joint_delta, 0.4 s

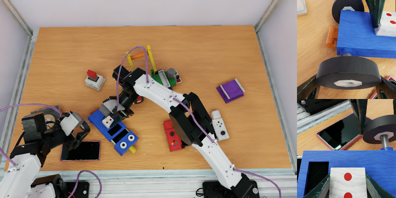R joints 44 147 123 -64 -60 -91, 253 145 65, -59 63 -50, 71 71 6, 36. L joints 10 57 18 -19 37 44, 230 247 66, 53 -52 -67, -70 -72 1, 63. Camera 0 -3 863, 40 -1 -92, -1 -100 1

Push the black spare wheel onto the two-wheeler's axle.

R503500500502497499485 L496506494515503497485
